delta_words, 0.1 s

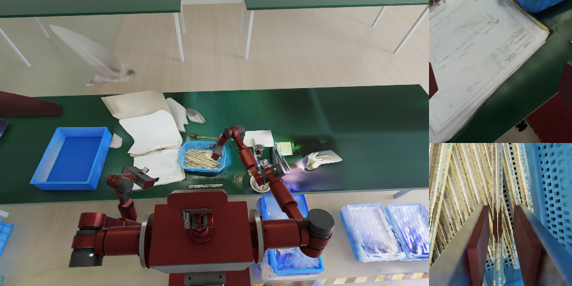R -13 1291 788, -29 95 12, 28 -4 96, 17. L -374 1157 560, 31 81 49, 84 0 -54, 92. Camera 1320, -1 83 56, 100 1 0

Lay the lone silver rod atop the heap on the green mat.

R left 7 up 1 near 4 close 2 L right 0 close 1
